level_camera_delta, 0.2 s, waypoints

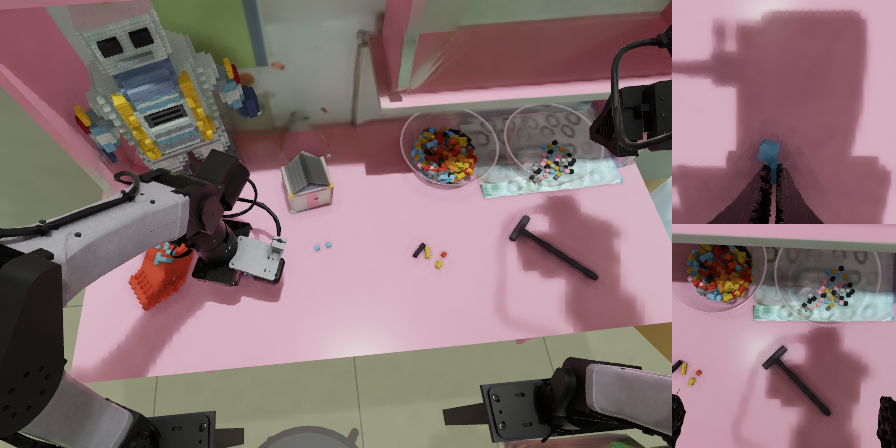R 348 397 311, -6 88 48, 99 0 11, 94. L -163 690 240, 13 99 -4, -22 -1 -98, 6. Camera 704, 0 90 43, 100 0 0

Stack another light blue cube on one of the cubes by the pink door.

R500500500 L500490500500500500496
